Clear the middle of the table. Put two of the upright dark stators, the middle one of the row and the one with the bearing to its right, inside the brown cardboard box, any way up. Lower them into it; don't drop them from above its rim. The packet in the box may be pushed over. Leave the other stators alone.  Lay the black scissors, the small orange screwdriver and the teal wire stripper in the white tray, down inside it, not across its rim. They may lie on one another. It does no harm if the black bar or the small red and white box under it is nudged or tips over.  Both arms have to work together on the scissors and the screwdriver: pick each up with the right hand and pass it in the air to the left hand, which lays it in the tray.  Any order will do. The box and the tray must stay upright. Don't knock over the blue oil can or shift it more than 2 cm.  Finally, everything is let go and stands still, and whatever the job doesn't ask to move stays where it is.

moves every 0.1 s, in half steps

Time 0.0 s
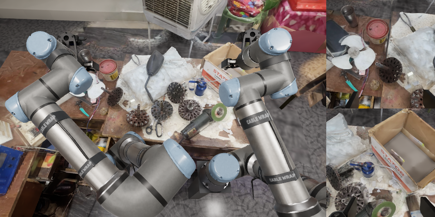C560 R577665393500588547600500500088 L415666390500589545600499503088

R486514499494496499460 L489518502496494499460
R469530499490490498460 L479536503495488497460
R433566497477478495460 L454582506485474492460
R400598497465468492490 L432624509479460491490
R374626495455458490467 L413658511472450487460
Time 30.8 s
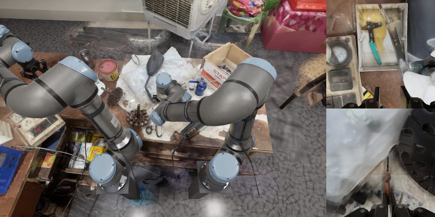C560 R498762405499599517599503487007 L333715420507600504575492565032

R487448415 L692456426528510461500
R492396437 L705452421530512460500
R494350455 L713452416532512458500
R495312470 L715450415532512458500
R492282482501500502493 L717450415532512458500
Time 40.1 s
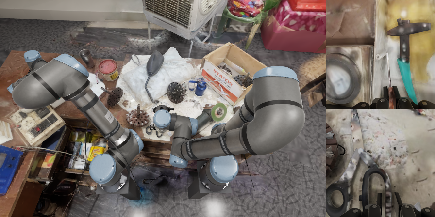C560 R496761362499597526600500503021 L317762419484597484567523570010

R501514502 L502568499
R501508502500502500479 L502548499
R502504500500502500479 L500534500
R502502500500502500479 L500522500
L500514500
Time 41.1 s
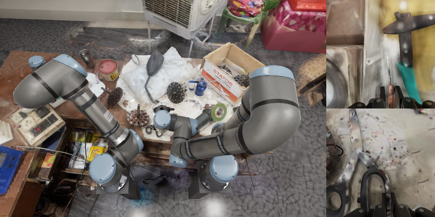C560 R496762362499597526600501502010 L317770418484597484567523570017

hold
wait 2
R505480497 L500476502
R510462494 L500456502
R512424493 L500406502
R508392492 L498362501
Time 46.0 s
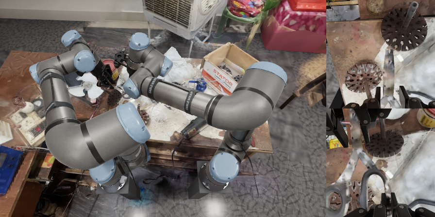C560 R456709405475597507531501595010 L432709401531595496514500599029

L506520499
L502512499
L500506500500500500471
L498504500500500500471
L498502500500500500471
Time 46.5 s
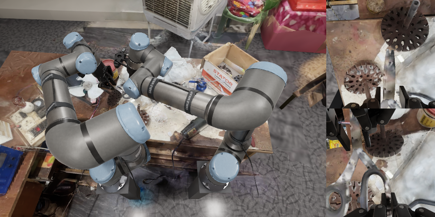C560 R456709406475597507531500595010 L433710401531595496514500599023

hold
L500500500500500500485
L498500500500500500485
R500500500500500500514 L500500500500500500485
R500498500500500500513
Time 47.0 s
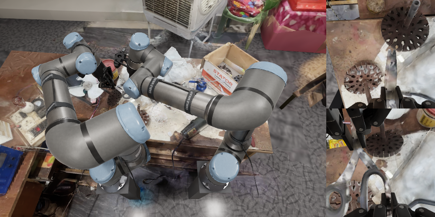C560 R456709406475597507531500595010 L433711401531595496514500599016

R505478497500500500513
R511456496500500500513
R538420486 L478502505498502501490
R563390478 L456504512497504503490
R608398458 L403508527496508509490
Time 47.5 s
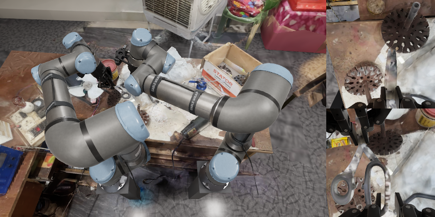C560 R460702404476597507531501595023 L431711401531595495515500599016

R648414440 L357512539493510513490
R657440434 L318516550492514517490
R655464434 L292518556492514519490
R626478445 L277520559491516521490
R596488457 L270522561489516520490
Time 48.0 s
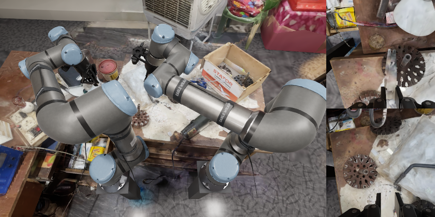C560 R479692396475597507531501595023 L408713408523597490521505598016

R566492470 L266522562489516520490
R543496481 L264522562489516520490
R527498490 L264522562489516520490
R516500493 L264522562489518520490
R509500498 L264522562489518520490
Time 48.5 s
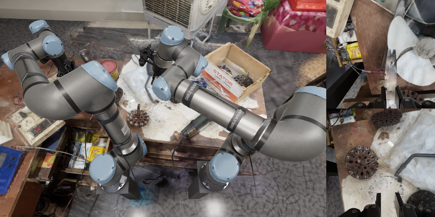C560 R487691392475597507531501595023 L370717418511598483529514595016

R506500499 L264522562491518521490
L264522562491516521490
L264522562489516520490
L264526562489516522490
L266528562489516522490
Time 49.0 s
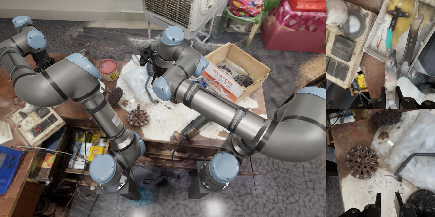C560 R488691392475597507531501595023 L334721428499597477535522591016

L281558558489516520490
L299586554492514519490
L347610538493510513490
L389622527496508509490
L432608517497504505490
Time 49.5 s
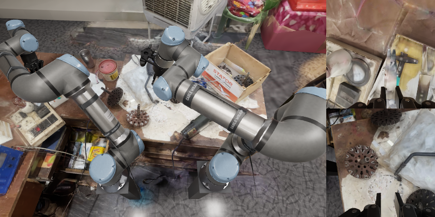C560 R488691392475597507531500595023 L307733435489596473539529588016

L461588509
L480562506
L489542502
L496528499
L498516500
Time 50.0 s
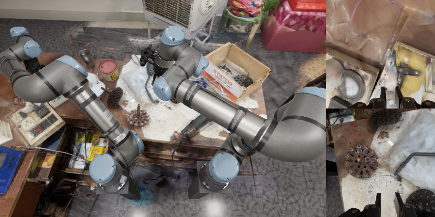C560 R488691392475597508531500595023 L304743436488595473539530587016

L498508500
L500504500
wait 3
L500518500
L500534500
L500558500500500502490
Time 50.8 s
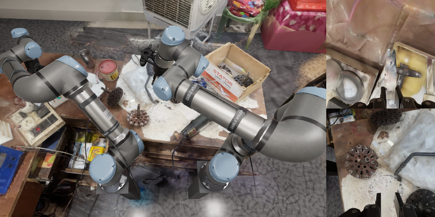C560 R488691392475597508531500595023 L304745436488595473539530587016

L502576500499500504490
L504576501502496499490
L508572502506492491490
L512562503511488480490
L514554503517484473490
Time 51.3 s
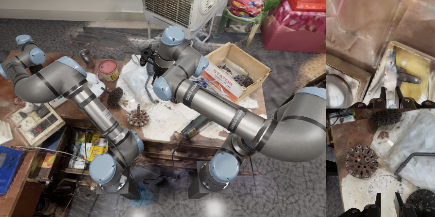C560 R488691392475597507531500595023 L304755436490596474538528588016

L514548503520482468490
L513540505520480466490
L513538505520480466490
L513536505521480464490
L511532505519484470490
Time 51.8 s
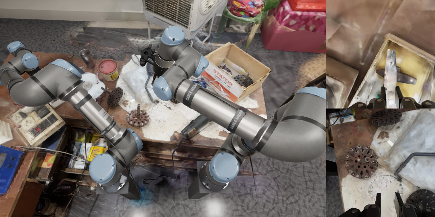C560 R488691392475597507531500595023 L307763436510598484532512594016

L509526504517486473490
L507518506513490480490
L505512505509492486490
L503508503506494491490
L501504502503496495490
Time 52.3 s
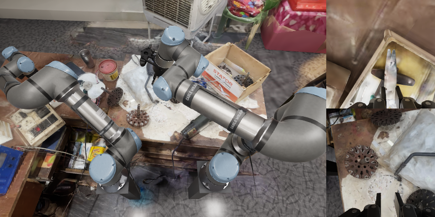C560 R488691392475597507531500595023 L308766437521597491528503596016

hold
hold
hold
hold
hold
L500496502502500500514
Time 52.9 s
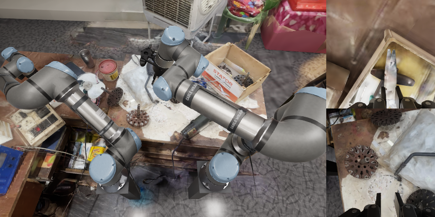C560 R488691392475597507531500595023 L308766437522597492527502596016

L500496500502500500509
L500476500500500500509
L500452500500500500509
L500396498
L500346498502502500500
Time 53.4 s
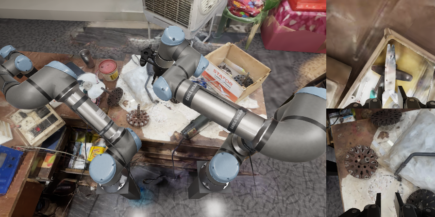C560 R488691392475597507531500595023 L308761437522597492527502596025

L516312485505518505508
L534292471509534512508
L559298450514558520508
L581312433518578527508
L586344430520582529500
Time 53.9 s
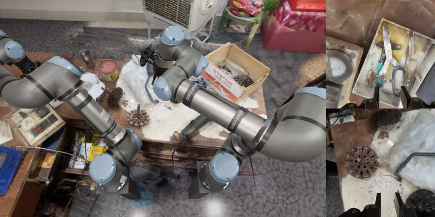C560 R488691392475597507531500595023 L314732432514599494546499589033

L585368434520580529500
L568404446515564522500
L553430459510548517500
L537452472507532512500
L525468481504522507500
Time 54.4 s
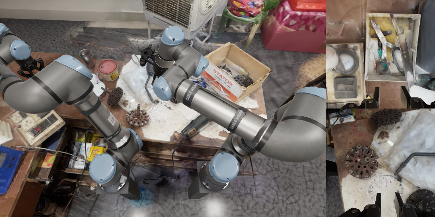C560 R488691392475597507531500595023 L323718424502600499571499570033

L515480487503514505500
L510488492501508502500
L505494495
L502496499
hold
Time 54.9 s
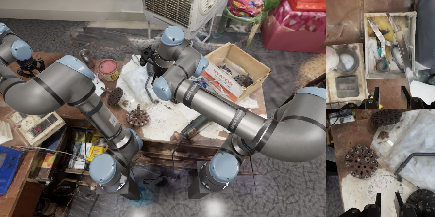C560 R488691392475597507531500595023 L325716423501600500574499567033

hold
hold
hold
hold
hold
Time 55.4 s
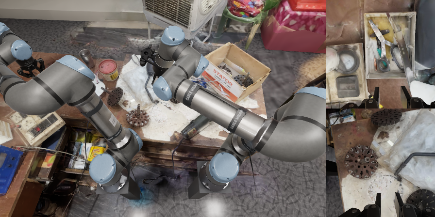C560 R488691392475597507531500595023 L324716423501600500574499567033

hold
hold
hold
hold
hold
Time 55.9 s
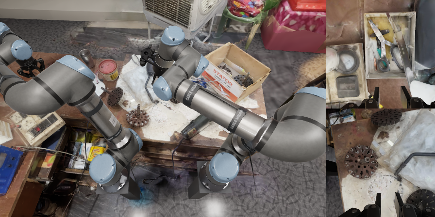C560 R488691392475597507531500595023 L325716423501600500574500567033

done
